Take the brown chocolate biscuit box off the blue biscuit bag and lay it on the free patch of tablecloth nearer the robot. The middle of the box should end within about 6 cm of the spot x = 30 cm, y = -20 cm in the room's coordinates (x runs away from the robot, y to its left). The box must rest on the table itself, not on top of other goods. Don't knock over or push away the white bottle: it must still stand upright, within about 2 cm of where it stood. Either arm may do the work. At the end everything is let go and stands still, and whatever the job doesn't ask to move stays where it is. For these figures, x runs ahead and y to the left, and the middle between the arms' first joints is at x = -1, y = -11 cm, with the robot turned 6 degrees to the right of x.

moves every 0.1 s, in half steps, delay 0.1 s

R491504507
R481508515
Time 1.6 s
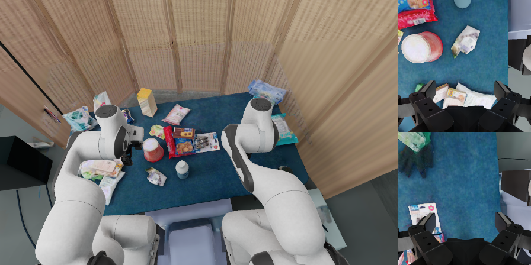C560 R548725361500600501503501400085e552640242 L422727353499600497504497400085e427641237

R456518536
R433530552498502500500
R399548577496506501500
R377562596494506501500
R363572610492508501500
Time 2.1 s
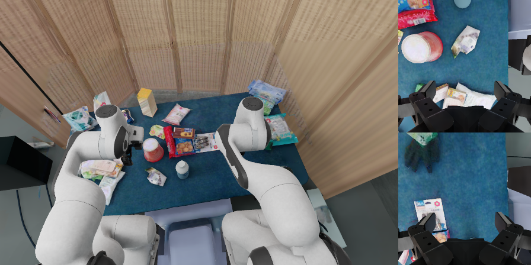C560 R541727367500600504503504400085e551638248 L422727353499600497504497400085e427641237

R358580617489508502500
R357584621489508502500
R359586621491508505500
R362588620491508503500
R364590618493510503500
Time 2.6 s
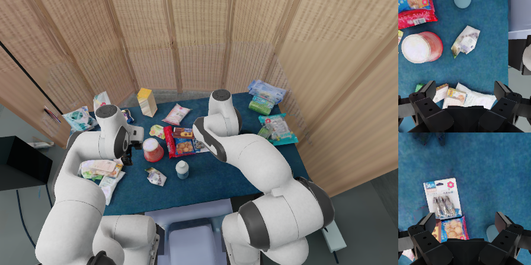C560 R517739386500600503499503400085e547633276 L422727353499600497504497400085e427641237

R368594615494508501500
R372598615494508499500
R377606610494508497500
R381610609496506497500
R393610598496506499500
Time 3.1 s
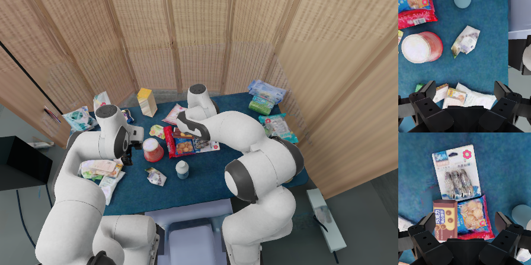C560 R494754403499600501495501400085e541639306 L422727353499600497504497400085e427641237

R405608588
R428598572
R444586560
R463566545
R476550535503504496500
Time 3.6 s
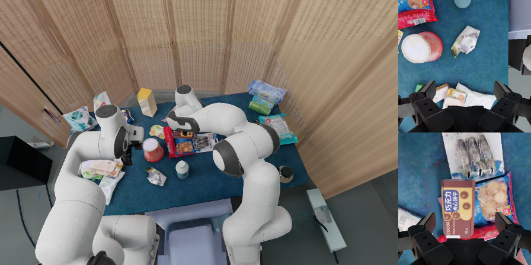C560 R479771415498600498494498400085e534651326 L422727353499600497504497400085e427641237

R486530524503504494500
R493518517503504494500
R496510514
R498508512
R500510510
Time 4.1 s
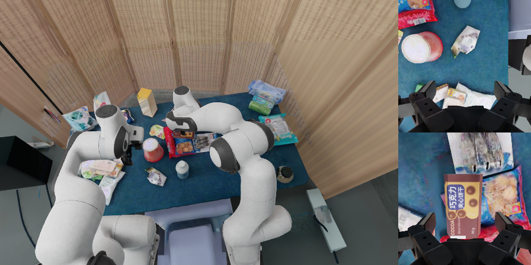C560 R477774418498600499493499400085e532655330 L422727353499600497504497400085e427641237

R499512506
R499512504
R500508502
hold
hold
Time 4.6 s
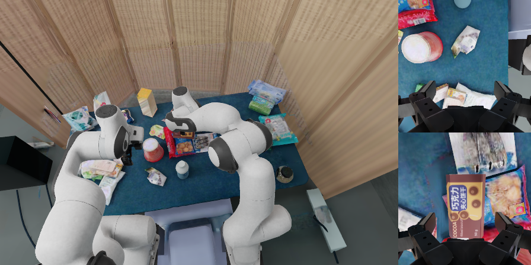C560 R476776419500600500492500400085e531656330 L422727353499600497504497400085e427641237

R502496500
R500496498
R501496496
R501498496
R501498496
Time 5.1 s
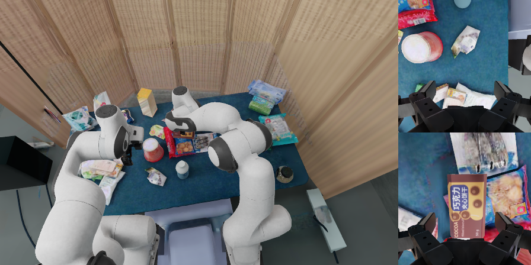C560 R476776419500600500492500400085e531656331 L422727353499600497504497400085e427641237

R501498496
R501498496
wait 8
R497508495
R495520493
R493544493
R495568495
R494580501
R495586507
R496578512
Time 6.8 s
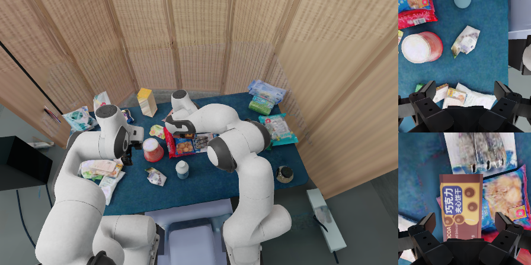C560 R476782417501600498492498400085e530658332 L422727353499600497504497400085e427641237

R498566514
R496548515
R496536515
R494524515
R494520513
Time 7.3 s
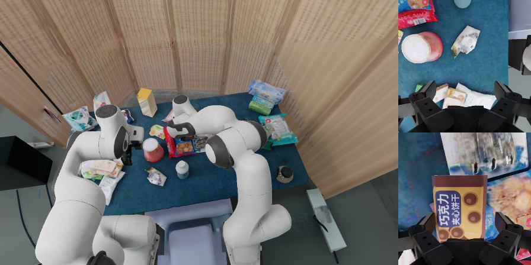C560 R476790417501600498492498400085e529662335 L422727353499600497504497400085e427641237

R494520513
R494520513
R494520513
R494520513
R496518514
R496514512
R496508510
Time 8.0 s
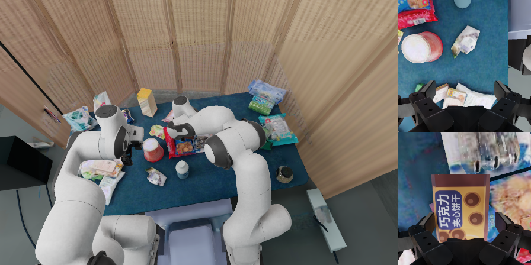C560 R476792417500600499492499400085e528663336 L422727353499600497504497400085e427641237

R498500510
R499494506
R500492502
R502494498
R503496496
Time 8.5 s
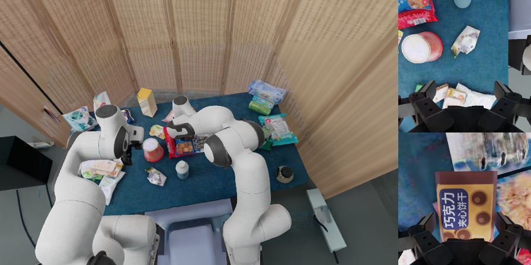C560 R475793419500600500492500400085e528664337 L422727353499600497504497400085e427641237

R503496494
R503496494
R503496494
R503496494
R503496494
R503496494
R503496494
R503496494
R503496494
R503496494
R503496496
R501498496
R501498496
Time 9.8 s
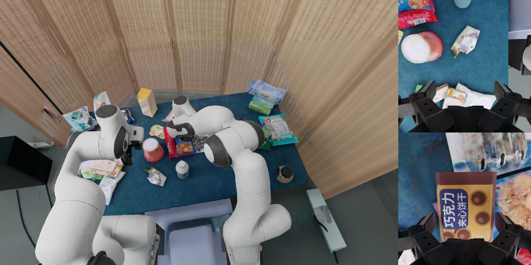C560 R475793419500600500492500400085e528664337 L422727353499600497504497400085e427641237

hold
hold
hold
hold
hold
R500502502500500502460
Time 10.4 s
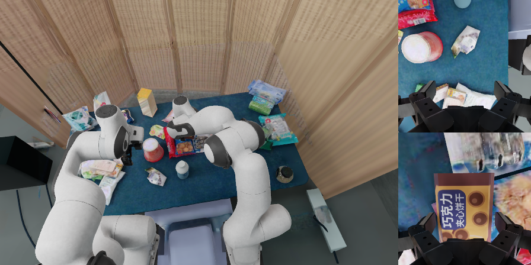C560 R476793418501600499492500400085e528663337 L422727353499600497504497400085e427641237

R500502502500500502460
R500502502500500502460
R500502502500500502460
R500506500500500502460
R500504502500500502460
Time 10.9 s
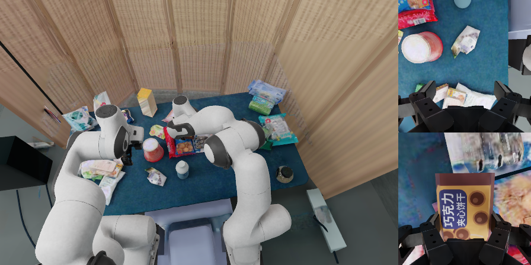C560 R476792418501600500492500400064e528663336 L422727353499600497504497400085e427641237

R498504502500500502460
R498504502
R498504502
R498504502
R498504502
R500494502
R502484502
R517462497
R530440491
R560422467
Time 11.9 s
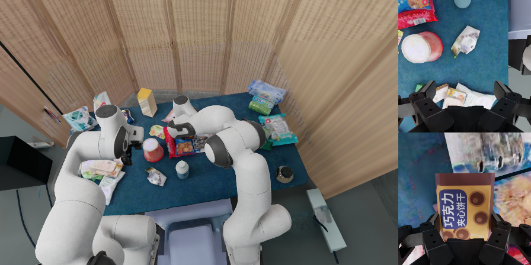C560 R477792419500600500491500400064e529662336 L422727353499600497504497400085e427641237

R586408443
R609412402
R622422369
R616442342
R609460325
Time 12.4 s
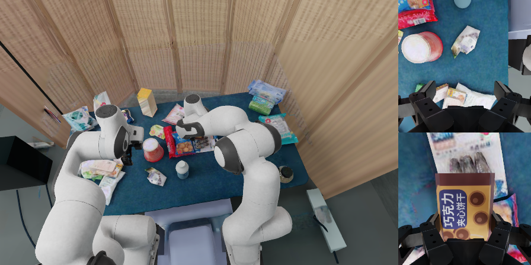C560 R492782409499600499491499400064e537651325 L422727353499600497504497400085e427641237

R592478316
R578490314
R558504325
R546514337
R528526363
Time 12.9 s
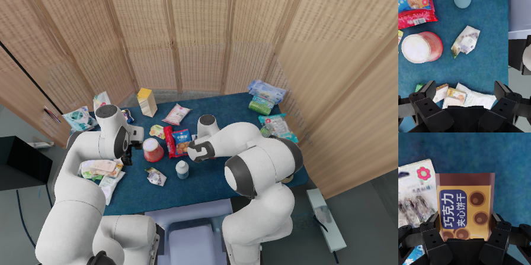C560 R508783378500600498491498400064e542639306 L422727353499600497504497400085e427641237

R515534383
R498540413
R486546433
R478544458
R474548476
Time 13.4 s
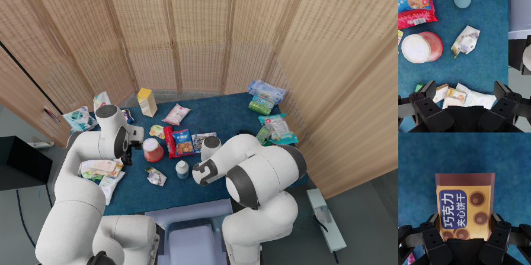C560 R511791358500600499492499400064e541637300 L422727353499600497504497400085e427641237

R475542492
R480538501
R485526508
R488516512
R487508516
